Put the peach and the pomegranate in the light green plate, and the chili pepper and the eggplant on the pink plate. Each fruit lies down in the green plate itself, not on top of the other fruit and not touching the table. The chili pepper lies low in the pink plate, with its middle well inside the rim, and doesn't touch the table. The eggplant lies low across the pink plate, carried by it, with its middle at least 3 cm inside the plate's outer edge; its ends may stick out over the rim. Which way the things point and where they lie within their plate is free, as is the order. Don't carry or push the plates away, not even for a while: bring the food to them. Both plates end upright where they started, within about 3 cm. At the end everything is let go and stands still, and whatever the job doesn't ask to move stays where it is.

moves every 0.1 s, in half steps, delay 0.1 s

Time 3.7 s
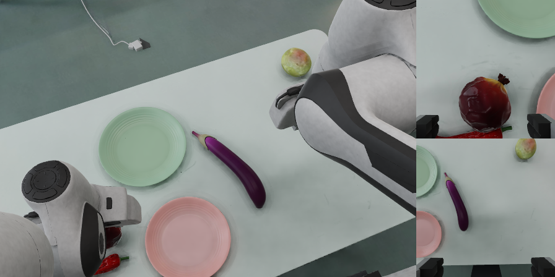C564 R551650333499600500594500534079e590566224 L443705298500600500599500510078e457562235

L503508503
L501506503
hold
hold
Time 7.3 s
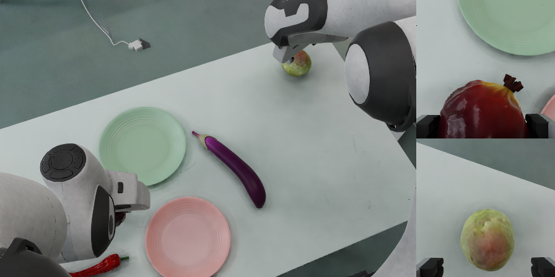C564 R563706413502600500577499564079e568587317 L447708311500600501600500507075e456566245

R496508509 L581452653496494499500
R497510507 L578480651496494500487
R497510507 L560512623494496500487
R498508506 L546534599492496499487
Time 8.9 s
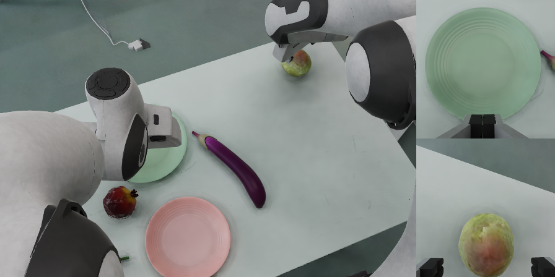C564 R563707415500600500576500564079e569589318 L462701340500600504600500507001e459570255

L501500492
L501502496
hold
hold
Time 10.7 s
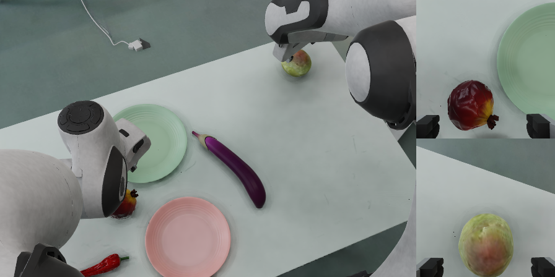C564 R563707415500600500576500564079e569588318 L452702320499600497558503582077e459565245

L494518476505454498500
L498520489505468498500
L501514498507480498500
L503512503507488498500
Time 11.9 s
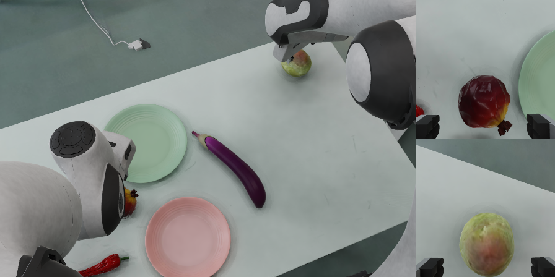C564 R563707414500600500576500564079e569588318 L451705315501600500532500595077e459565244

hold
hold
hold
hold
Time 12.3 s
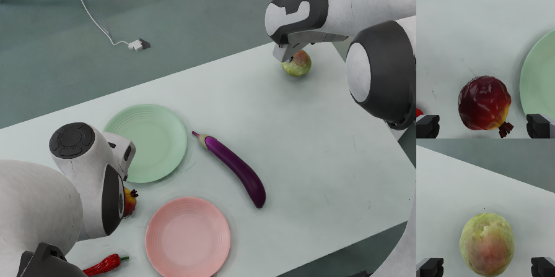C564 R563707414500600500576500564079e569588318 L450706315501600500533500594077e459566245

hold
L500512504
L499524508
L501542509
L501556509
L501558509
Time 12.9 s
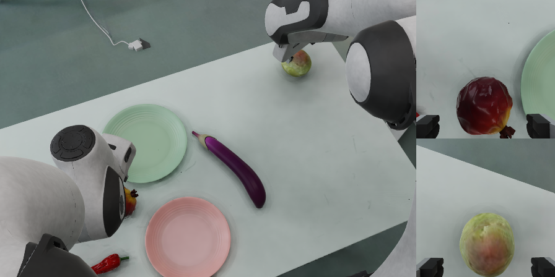C564 R563707414500600500576500564079e569588318 L450709315501600500534499594077e459567248

L502556511
L504546512
L506536513
L506524513
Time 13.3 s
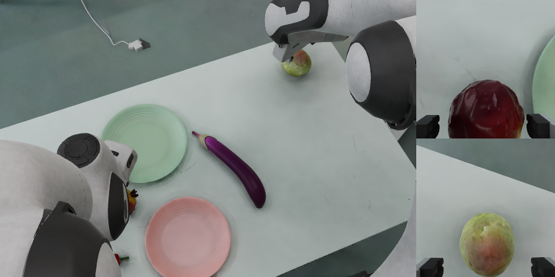C564 R563707414500600500576500564079e569588318 L450716315500600500534500594077e458570254

L505516510
L505510510
L505506510
L505504508500500500494
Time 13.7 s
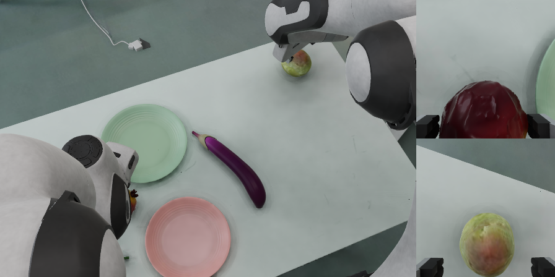C564 R563707414500600500576500564079e569588318 L450718315500600500534500594077e458572257

L503504508500500500494
L504504506500500500487
L504504506500500500487
L506490502500500500494
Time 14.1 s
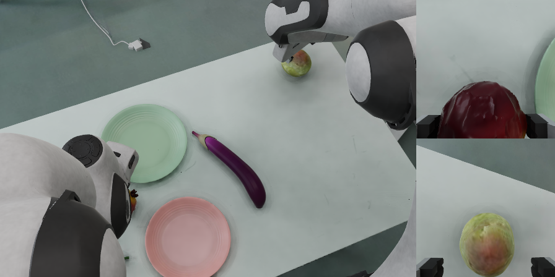C564 R563707414500600500576500564079e569588318 L450718315500600500534500594074e458572257

L505476498500500500494
L503450514500500500494
L501422530498500499504
L502404574
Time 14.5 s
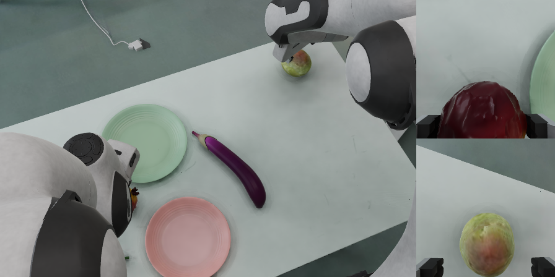C564 R563707414500600500576500564079e569588318 L450717317500600500534499594074e459572257

L500394609
L498406640
L497426655
L495456656
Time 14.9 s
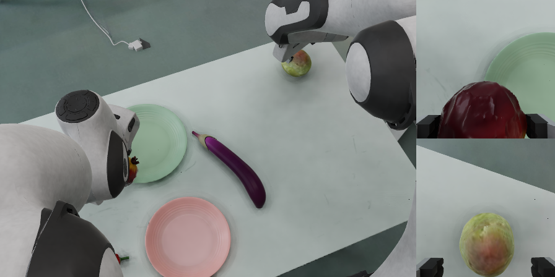C564 R563707414500600500576500564079e569588318 L451704334502600502535498594074e459570254

L492484657494496504500
L490514629494496504500
L491530603493496506500
L491536565493496506500
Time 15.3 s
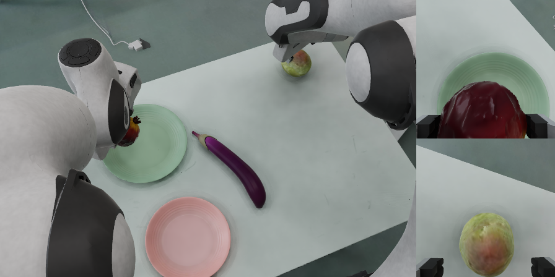C564 R563707414500600500577500564079e569588318 L452700355503600503536497593074e459576262

L490532539494496504500
L490514520494496504500
L490498509496496505500
L490486505496496505500
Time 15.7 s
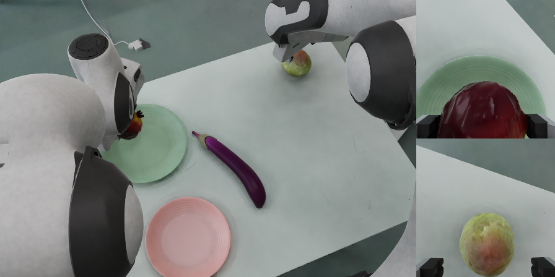C564 R563707414500600500577500564079e569588318 L452707361502600501536498593074e459582270

L491482501496496505500
L489482500496496505500
L490482498496496505500
L490484498496496505500
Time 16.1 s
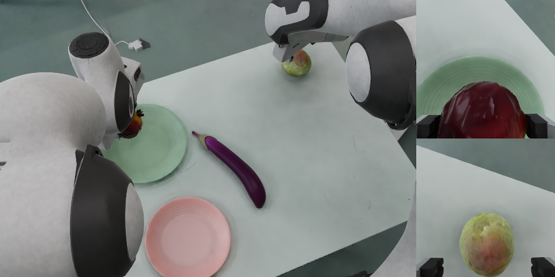C564 R563707414500600500577500564079e569588318 L452707362502600501535498594074e459583270

L491486496
L495490496
L498492495
L502494494
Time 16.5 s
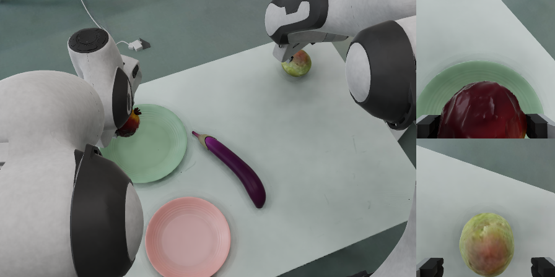C564 R563707414500600500577500564079e569588318 L450706362500600499534500594074e459583270

L502496494
L502498494
L500500494
L500500494
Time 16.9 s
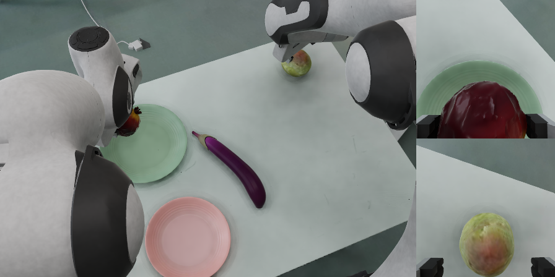C564 R563707414500600500577500564079e569588318 L451705362500600499534501594074e459582270

L500500494
L500500494
hold
hold
hold
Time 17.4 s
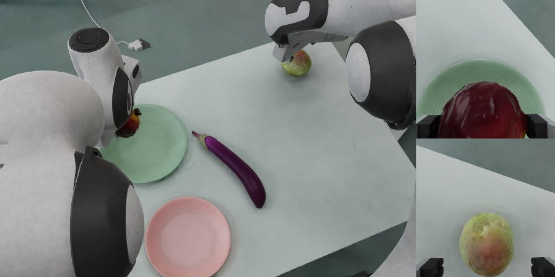C564 R563707414500600500577500564079e569588318 L451705361500600499534501594074e459582270

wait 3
R500514504 L499518508
R498528510 L500534513
R498546512 L499550515
R496558516 L499566515
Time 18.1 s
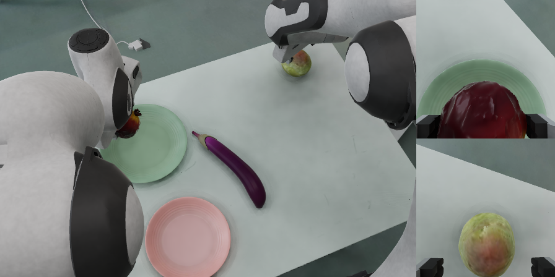C564 R563709414500600500577500564079e568589319 L451706361500600499534501594074e459582270

R494558517 L499568515
R493552519 L500566517
R493540519 L499552519
R493530519 L500540522
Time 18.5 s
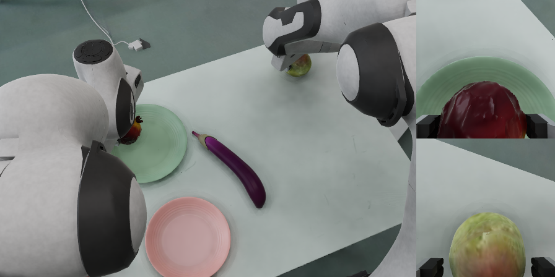C564 R563717414501600500576500565079e568593322 L450713360500600498534502594074e459585273

R493520519 L502528524503500499514
R492512516 L501520526503500497505
R492508516 L502518524503500497505
R492506516 L500518522
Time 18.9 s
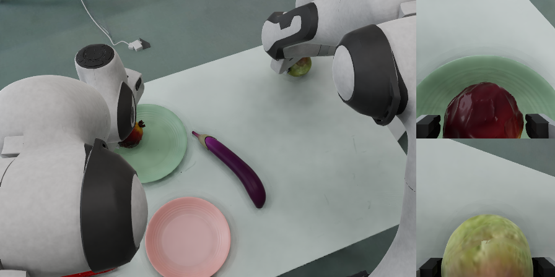C564 R563719414501600500576499565079e567595323 L450715360499600498534502594075e459586274

R492506514501500503494 L501504515
R493506512501500503494 L503488510
R493506512501500503487 L501458498
R494506511499500502494 L499428485
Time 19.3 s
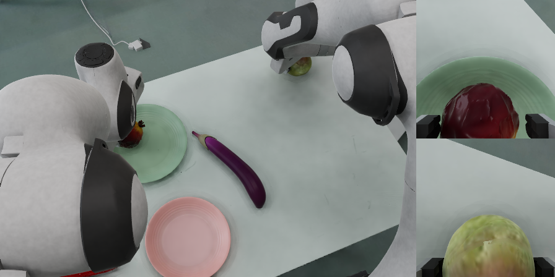C564 R563719415501600500576499565076e567595323 L450714361499600499534501594075e459586273

R494490504499500502494 L495414434499492497494
R494472500499500502494 L491410383496482499494
R484440492499502502504 L485426336492468499487
R474406484 L485440308491460501487
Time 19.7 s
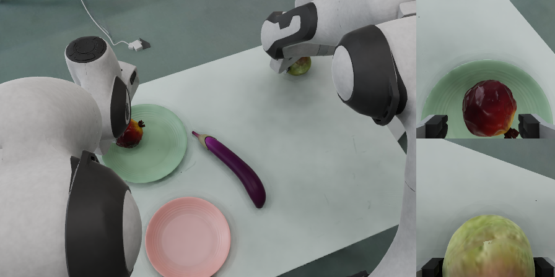C564 R563719415501600500576499565076e567595323 L449704356500600500529500596064e459579266

R440382456 L487456296489454500487
R411370424 L490464295491452501500
R384384394 L490476300493452502500
R370400374 L491482304496452500500
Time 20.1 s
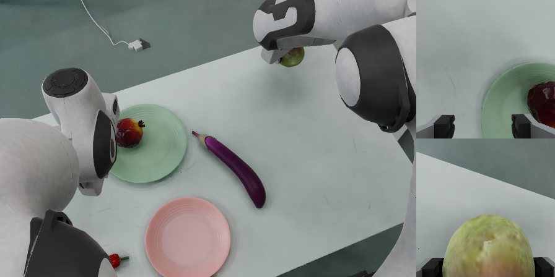C564 R554707413500600502577499564076e565588317 L446699329500600494507506600050e459567249

R365422364 L490492306496452500500
R369438361 L491500309496452500500
R372452364 L489514319498454499500
R375458367 L489526331498456499500
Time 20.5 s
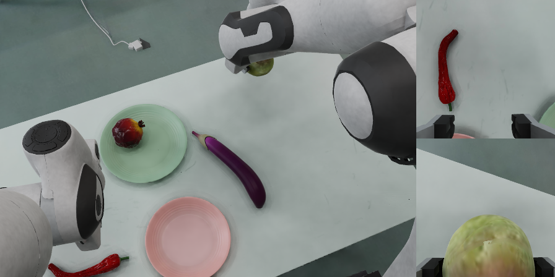C564 R530697398500600501577500564076e559579306 L444699302501599489483511598050e458561233

R375468372 L492534369500466500500
R374472375 L494540402502474501500
R375482378 L496536443502484501500
R374488382 L497532469502490501500
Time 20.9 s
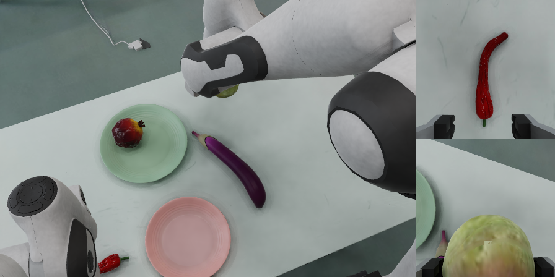C564 R508695380500600500577500564076e554575298 L442704283504599488467513593050e456560225

R375498384 L496522488502494501500
R375506389 L495518496
R381520397 L496514500
R386534406 L496510500
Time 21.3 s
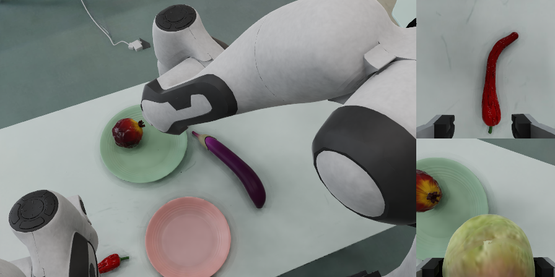C564 R486696363500600499577501564076e548574293 L442707280504599489465512593050e456560226

R413546431 L496510500
R433552456 L496508500
R461546483 L496508499
R478538500 L498506499
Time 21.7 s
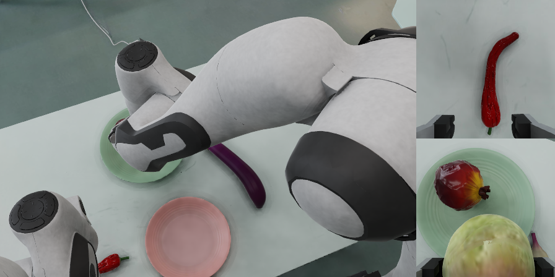C564 R472702350500600499577500564076e541577292 L442707280504599489464511593050e456560227

R490522509 L497504501
R495508509
R496496509
R497492507
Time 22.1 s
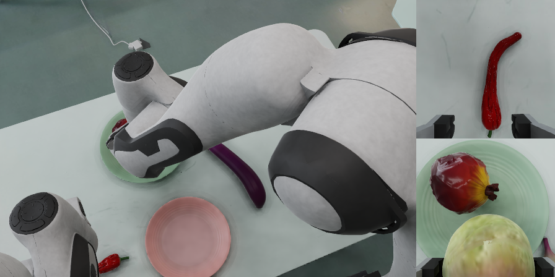C564 R470707350500600499577500564076e539580293 L442708280504599489463512592050e456560228

R497490507
R500492506
R500494504
R501494503
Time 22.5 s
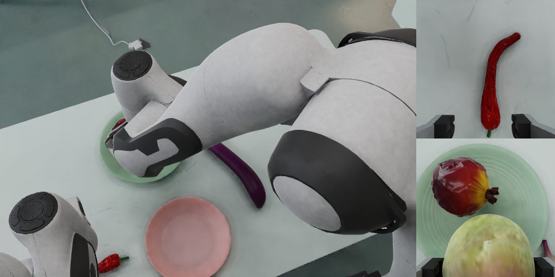C564 R470707350500600500577500564076e538580294 L442708280504599489463511592050e456560228

R504496501
R504496500
R504498500
R504498500
R503498497
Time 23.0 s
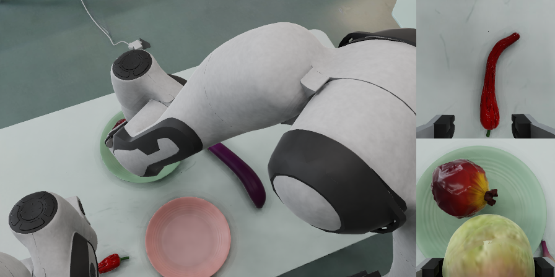C564 R470706351500600500577500564076e539580294 L442708280504599489463511592050e456560228

R503498497
R501498496
R501498496
R501496496
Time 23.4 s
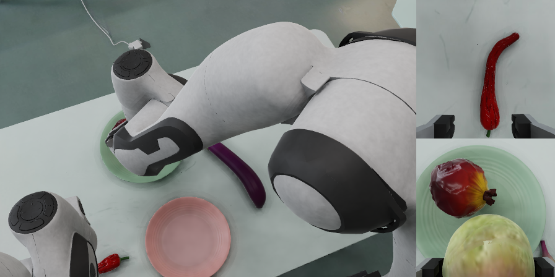C564 R470707351500600500577500564076e539580294 L442708280504599489463511592050e456560228

R501496498
R501496498
hold
hold
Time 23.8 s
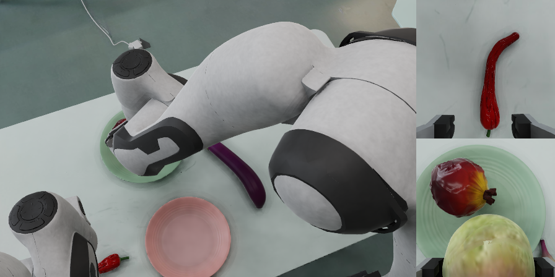C564 R470706351501600500577500564076e539580294 L442708280504599489463511592050e456560228

hold
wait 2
R499518502 L499518502504500501500
R499534504 L499538504506500502500
R500550504 L498564506513500505500
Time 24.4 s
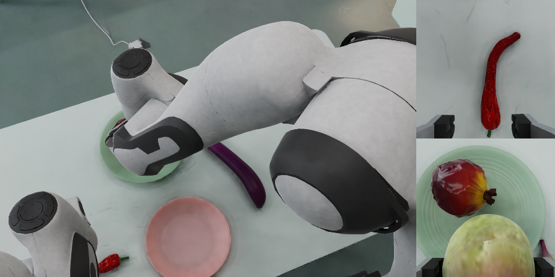C564 R470706351501600500577500564076e539580294 L442709280504599489463511592050e456561230

R502564505 L499586504516500508500
R501564509 L498592499515502510500
R498562510 L496592494512502509500
R494548511 L494576498507502505500
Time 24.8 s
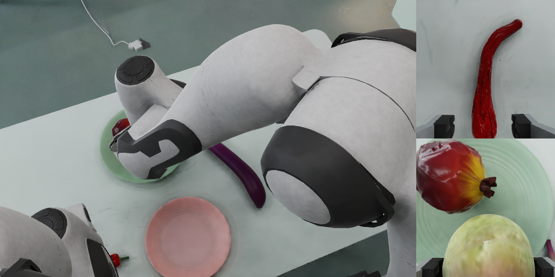C564 R472712350502600498577499564076e537582296 L443718281502600497463503593050e455566244

R491538512 L492560503506500502500
R489526513505498504514 L492540510
R489520513505498504500 L494526511
R489516513 L494514511505500504500
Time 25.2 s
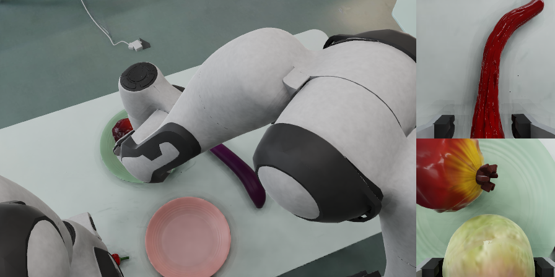C564 R472716350502600498577500564076e536584297 L442726280502600498462503593050e448573256

R491516512 L495508509505502504500
R495500507 L493502506505502504494
R499484504 L494502504505502504494
R511452504 L494500504505500504487
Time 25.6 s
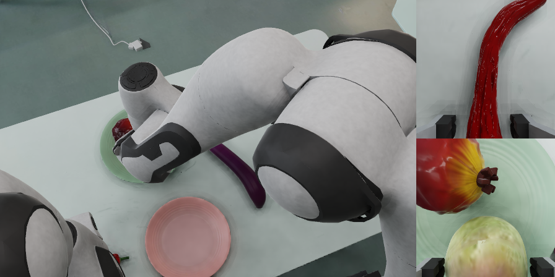C564 R472716350502600499577500564076e536584297 L443728280502600498463503593043e447574258

R525424501 L495500502505500504487
R571406493 L495500502505500504487
R614396487 L495500502505500504487
R651402480 L496488499503500503494
